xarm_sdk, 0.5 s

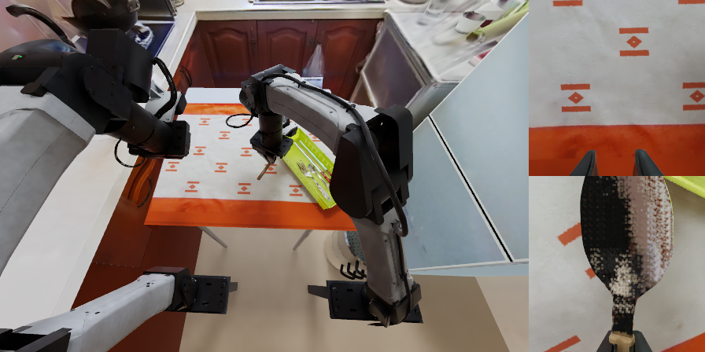R 356 23 86, -3 -3 -100, -52 -85 5, 7. L 285 230 224, 39 0 -92, 0 -100 0, 18. Camera 31 26 558, 49 3 -87, 4 -100 -2
right.set_servo_cartesian([356.4, 22.8, 86.2, 177.4, 0.7, -31.4])
right.set_gripper_position(59)
left.set_servo_cartesian([284.8, 230.3, 223.8, -179.8, -23.2, -0.1])
left.set_gripper_position(155)

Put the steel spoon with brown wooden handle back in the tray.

right.set_servo_cartesian([420.6, -79.2, 86.0, 179.3, 0.8, 27.7])
right.set_gripper_position(0)
left.set_servo_cartesian([284.8, 230.3, 224.1, -179.8, -23.2, -0.1])
left.set_gripper_position(143)
